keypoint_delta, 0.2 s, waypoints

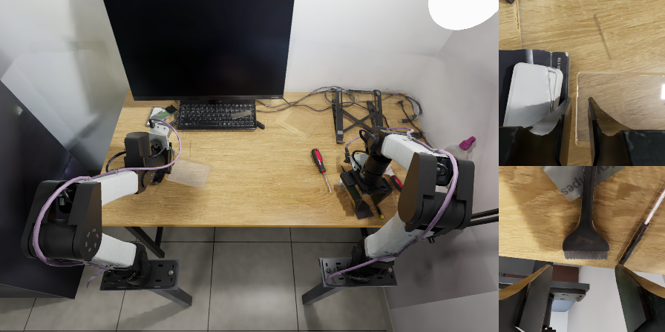R 377 790 353, 2 99 -12, 97 2 25, 69. L -257 778 502, 19 59 78, 97 -1 -24, 18. Camera 828, 1 85 53, 100 -2 0

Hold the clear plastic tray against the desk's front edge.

R500513503505502505497501501 L501515499495500502504500500
